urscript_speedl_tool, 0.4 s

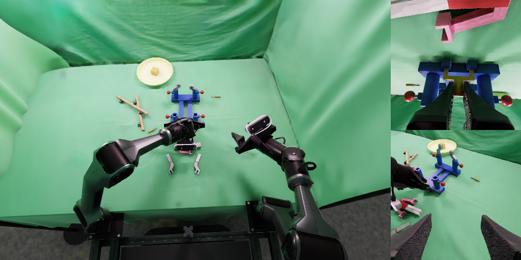R 183 708 360, -45 54 71, 84 -1 54, 69. L -35 829 460, -1 78 63, -100 1 -2, 14. Camera 883, 1 89 46, 100 -1 0

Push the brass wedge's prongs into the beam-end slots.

speedl(in_tool([0.000, 0.000, 0.000, 0.00, 0.00, 0.00]), a=5) # right
rq_move(77) # right
speedl(in_tool([0.010, 0.000, 0.011, 0.00, 0.00, 0.00]), a=5) # left
rq_move(255) # left
